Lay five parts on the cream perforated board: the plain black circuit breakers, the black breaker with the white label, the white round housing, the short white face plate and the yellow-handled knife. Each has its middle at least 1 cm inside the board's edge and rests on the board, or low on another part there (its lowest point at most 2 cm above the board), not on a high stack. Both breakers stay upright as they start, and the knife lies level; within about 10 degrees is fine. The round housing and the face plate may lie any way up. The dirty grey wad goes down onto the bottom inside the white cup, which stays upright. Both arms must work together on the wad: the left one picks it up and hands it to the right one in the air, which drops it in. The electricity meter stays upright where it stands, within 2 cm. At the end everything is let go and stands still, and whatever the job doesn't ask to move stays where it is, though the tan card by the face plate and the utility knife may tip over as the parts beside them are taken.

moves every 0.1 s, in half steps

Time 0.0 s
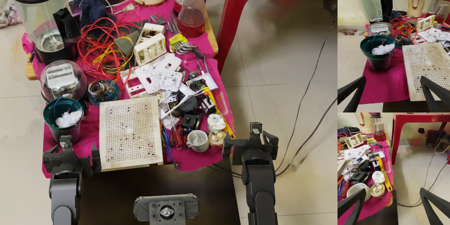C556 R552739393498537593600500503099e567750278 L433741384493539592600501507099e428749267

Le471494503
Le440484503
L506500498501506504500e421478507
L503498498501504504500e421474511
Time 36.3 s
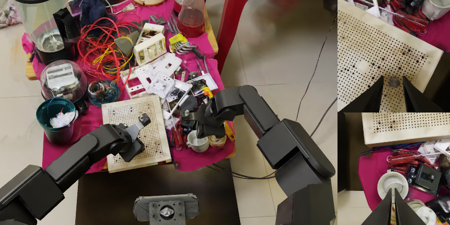C556 R521762403463593496491500600005e584705350 L476767398539585535562504422035e400714328

hold
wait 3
R497486499488508508539 L500502500500500500465
R494470499475516514539 L500502500500500500465
R502462503462526515525 L500502500500500500479
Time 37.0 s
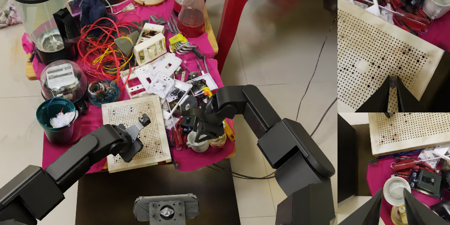C556 R518757401453587487497514599040e583704351 L476767398539585535562504422012e400714328

R503446508454532521506 L500500500500500500489
R504446509451532520500 L500500500500500500489
R498454504448532520500e509458518 L500500500500500500489
R491464504449532517500e509466513 L500482500506504487490
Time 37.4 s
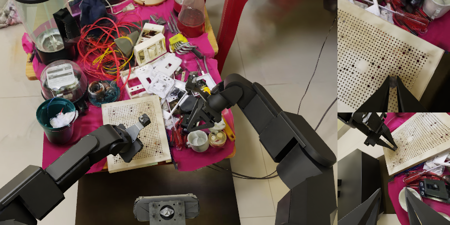C556 R513745402432568472510547588043e583699354 L476767398539585535562504422012e400714328

R492466505452530515500 L500462500514508474490
R472462504450534523500 L492436503521510460490
R461466499450532523500 L479412509528512451490
R451468491451528527500e504522488 L482402517529514450490
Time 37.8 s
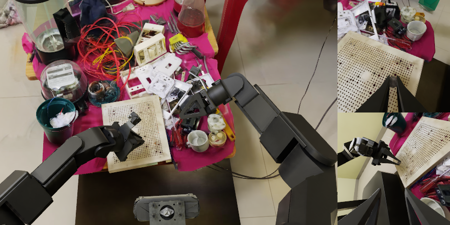C556 R506734405414541470519581556043e583699353 L479755398567561541553499415012e395714323

R445472489451528527500e502532482 L492402517528514448490
R445480489452528525500 L494408520528512448490
R439480483452528532500 L484418527526510449490
R439490480457522526500 L480432528522508457490
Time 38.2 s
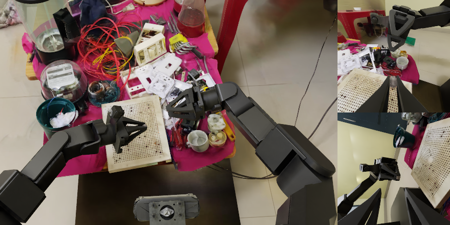C556 R495730405403515482511598519043e583707349 L481737398590521539540497409012e393713321

R442492481465518523500e474576457 L482442531519504464490
R457492485473514518500e471574457 L490448525516504473490
R465490487480514520500 L500452522513504480490
R485494491491506508500 L496462519510500489490
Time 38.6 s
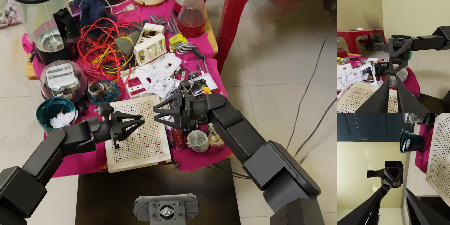C556 R487730403400501491501600500043e578717343 L480731400593502536536498407012e394713323

R498494497 L492478517505498497490
R503496498 L493482512
R504498499 L494482513
R504496499 L496478512
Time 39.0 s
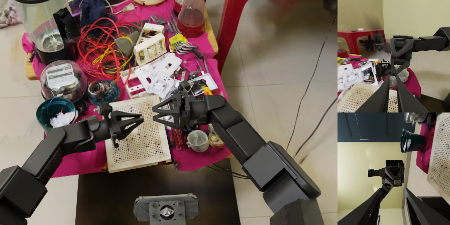C556 R486730403400501491501600500043e578718343 L480731401593502536536498407012e394713323

R504498499 L498478511
L497482507
L499492503
L500496500
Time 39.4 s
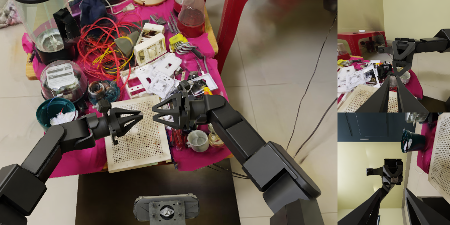C556 R486729403400500491500600500043e578718343 L479729402593501537537499407012e394713323

L500496500
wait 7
R480502499
R465500497
R458502494e460526493
R461500492e455532489
